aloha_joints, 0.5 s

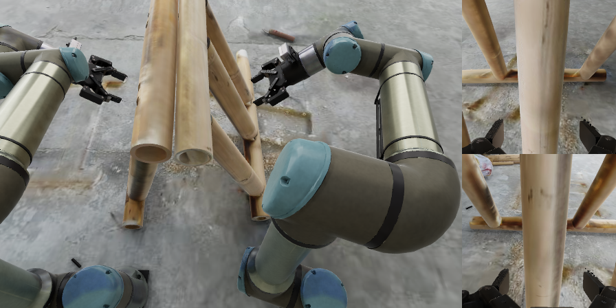R joints 71 -79 89 -75 -44 55, 557 -117 303, -5 78 -62, 100 8 3, 87. L joints 99 -81 94 -99 -141 -83, 541 284 321, 7 -78 -62, -100 -8 -1, 88. Camera -18 -43 913, 50 -1 -87, 1 -100 2
[1.725, -1.411, 1.639, -1.736, -2.467, -1.445, 1.00, 1.247, -1.377, 1.549, -1.307, -0.767, 0.968, 0.99]

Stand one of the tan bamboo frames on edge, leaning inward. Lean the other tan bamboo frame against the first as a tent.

[1.745, -1.417, 1.594, -1.676, -2.431, -1.431, 1.00, 1.230, -1.380, 1.506, -1.274, -0.803, 0.965, 1.00]
